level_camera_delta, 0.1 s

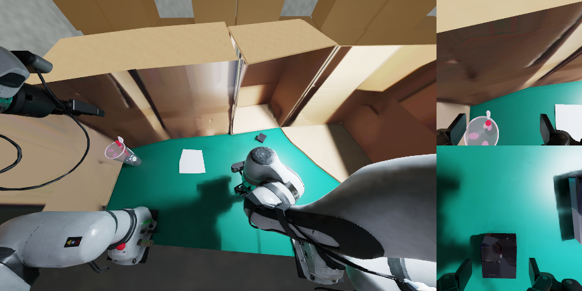R 131 668 77, 4 99 -16, 96 1 29, 72. L -441 316 289, 4 88 48, 100 -2 -6, 89. Camera 708, -2 89 46, 100 2 0

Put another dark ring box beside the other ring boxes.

R497507503499502498471 L500500500500500500501
